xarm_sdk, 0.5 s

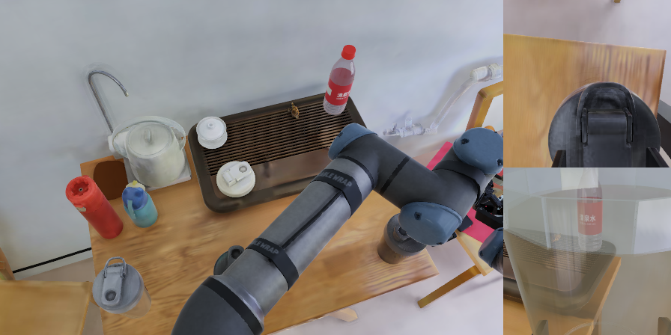R 310 -610 202, 89 31 -34, 33 -94 0, 78. L 276 -446 171, 0 0 -100, -99 -11 0, 59. Camera 70 -12 1007, 47 -16 -87, -32 -95 0
right.set_servo_cartesian([310.0, -610.5, 202.2, -179.7, -70.2, 19.2])
right.set_gripper_position(753)
left.set_servo_cartesian([276.2, -446.2, 170.9, -180.0, 0.1, -83.7])
left.set_gripper_position(570)

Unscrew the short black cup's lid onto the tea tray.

right.set_servo_cartesian([310.0, -610.5, 202.2, -179.4, -70.2, 18.9])
right.set_gripper_position(365)
left.set_servo_cartesian([276.0, -447.6, 161.2, -180.0, 0.0, -83.9])
left.set_gripper_position(89)
